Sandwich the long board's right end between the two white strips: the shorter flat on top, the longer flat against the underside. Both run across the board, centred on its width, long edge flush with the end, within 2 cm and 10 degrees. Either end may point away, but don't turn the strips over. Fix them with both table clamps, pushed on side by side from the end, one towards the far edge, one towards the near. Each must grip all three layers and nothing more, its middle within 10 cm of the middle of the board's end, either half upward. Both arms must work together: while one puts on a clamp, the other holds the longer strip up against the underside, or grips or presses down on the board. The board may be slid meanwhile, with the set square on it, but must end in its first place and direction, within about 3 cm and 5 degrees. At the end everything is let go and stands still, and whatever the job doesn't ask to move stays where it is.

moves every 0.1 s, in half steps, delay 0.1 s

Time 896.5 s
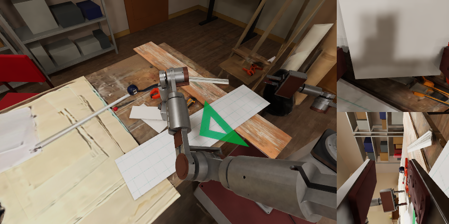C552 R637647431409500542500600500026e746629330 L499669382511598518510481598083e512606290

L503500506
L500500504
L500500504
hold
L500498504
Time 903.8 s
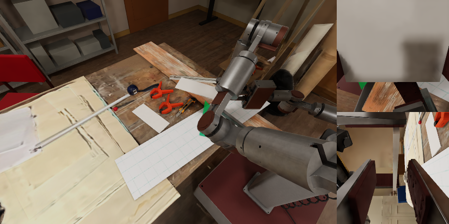C552 R568629380400500500500600501026e716637343 L561631380500600500542500591081e529594316

hold
R490502501500500500495
R478504502500500500495
R478502502
R480500502500500500494
R480500500500500500494e493506527
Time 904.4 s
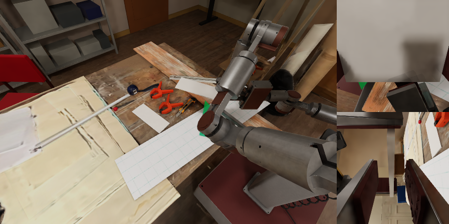C552 R564630380400500499500600501020e714638344 L561631380500600500542500591081e529594316

R488498499498500500481e499506524
R498500500500500500482
hold
hold
hold
L500500500500500500514
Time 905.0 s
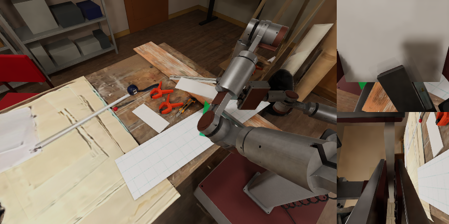C552 R562630379400500499500600500004e713638347 L561631380500600501542500591082e529594316

hold
hold
hold
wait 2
L500490500
L500482500
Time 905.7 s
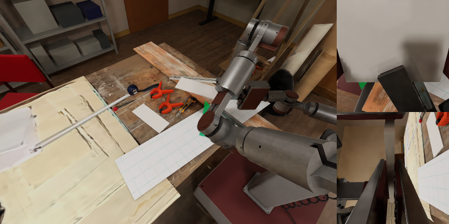C552 R562630379400500499500600500004e713638347 L561631380500600500542500591084e529594317

L500482500
Re506504517 L500484502
Re508506521 L500484502
L502484500
L500486500
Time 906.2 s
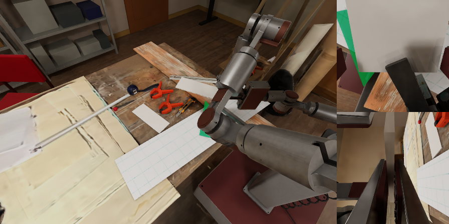C552 R563631380400500499500600501004e714639349 L561627380500600500542500591084e529592318

L500488500
L500488500
L500490500
Re506504519 L502490500
Re506504521 L502492500
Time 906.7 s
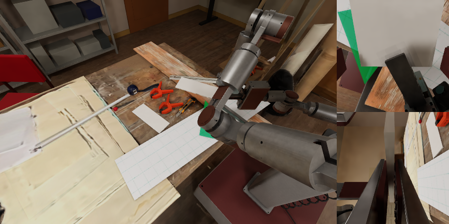C552 R563630380400500499500600500004e714639350 L561624380500600500542500591084e529591319

L500492500
L500494500
L500494502
L500494500
L500494500
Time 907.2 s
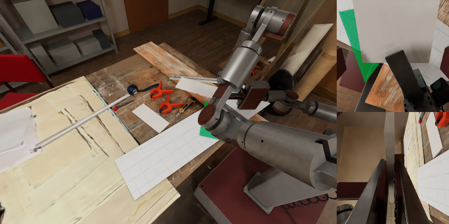C552 R563630379400500499500600501004e715639351 L561622380500600500542500591084e529590319

L500496500
Re504504514 L500496500
Re504504516 L500494500
L500494500e490490501
L500494500e490490501
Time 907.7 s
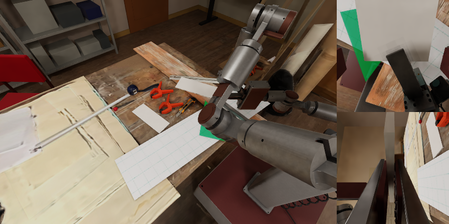C552 R562630380400500499500600501004e715640353 L561621380500600500542500591084e529589320

L500494500
L500496502
L500496502
hold
hold
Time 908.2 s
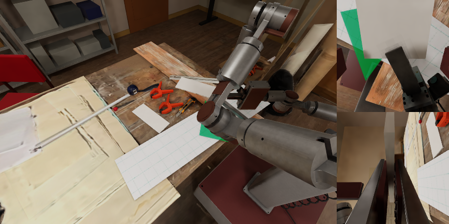C552 R562630380400500499500600501004e716640352 L561620380500600500542500591084e528588320

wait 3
R509506507e505500493
R535524526498502498497e522498481
R572544550496506496497e547494467
R610558568496508496497e567488454
R646564578498510498497e582482445
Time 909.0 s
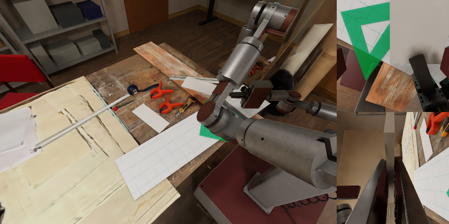C552 R576638389400501503501600499004e725638347 L561620380500600500542500591084e528588320

R677560585502514502497e592472439
R696548583508516503497e596464439
R706530576514518502497e594460443
R700512564518518502497e587456450
R678500548520514502497e574458460
